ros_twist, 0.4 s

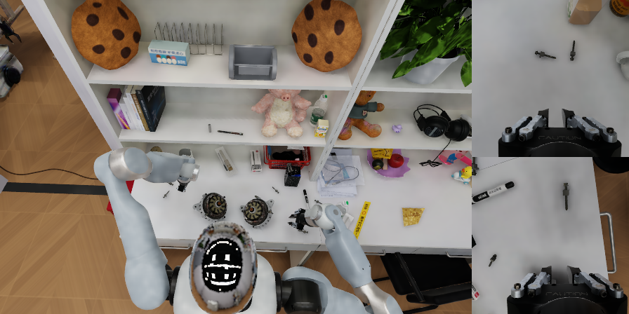R 373 -262 115, 29 32 -90, -95 23 -23, 25. L 504 255 126, 17 17 -97, 96 -25 13, 21. Camera -143 -26 1368, 57 2 -82, 5 -100 1

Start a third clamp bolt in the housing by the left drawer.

right_twist: {linear: {x: 0.009, y: 0.083, z: 0.068}, angular: {x: 0.36, y: -0.26, z: -0.02}}
right_gripper: {position: 0.026}
left_twist: {linear: {x: 0.097, y: 0.090, z: -0.060}, angular: {x: 0.66, y: -0.06, z: -0.15}}
left_gripper: {position: 0.020}
